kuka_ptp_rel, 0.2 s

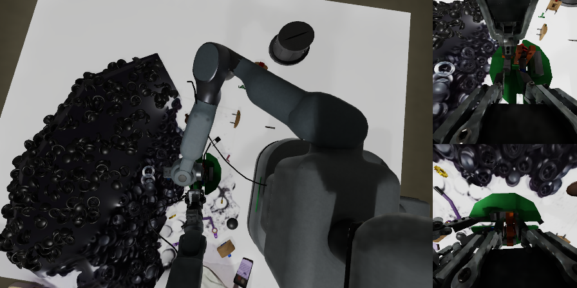R joints 7 61 -79 100 148 -19 64, 342 -59 187, -3 0 -100, 16 -99 0, 22. L joints -20 -55 115 -103 -65 -9 -6, 328 -10 189, 14 -69 -71, -98 -20 0, 26. Camera 246 -89 1187, 2 -12 -99, -99 -16 0

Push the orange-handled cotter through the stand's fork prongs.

R: PTP_REL {A1 0.03, A2 0.00, A3 0.01, A4 -0.10, A5 0.13, A6 -0.27, A7 -0.07}
R: GRIP(21.6)
L: PTP_REL {A1 1.55, A2 0.54, A3 0.17, A4 1.12, A5 1.99, A6 -3.64, A7 0.32}
